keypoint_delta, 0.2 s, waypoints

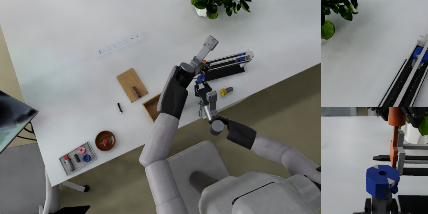R 210 1037 363, -25 17 95, 97 -1 26, 25. L 211 928 431, 46 70 54, 76 0 -65, 47. Camera 1120, 0 98 22, 100 0 0

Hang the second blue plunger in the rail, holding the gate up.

R500500500513500503488501497 L500502499470501524528501475
